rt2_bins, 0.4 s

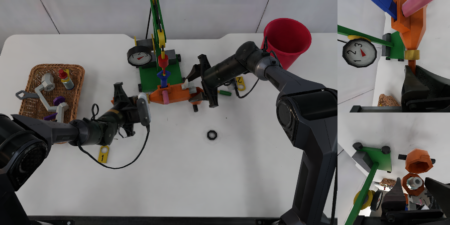R 419 -90 115, 3 65 -76, -97 -16 -18, 62. L 388 91 99, 72 -29 -63, -68 -17 -71, 16. Camera -8 -24 853, 43 1 -90, -1 -100 -2

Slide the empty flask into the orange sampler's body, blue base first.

0 127 130 128 127 128 129 69 128 128 128 128 127 128 255
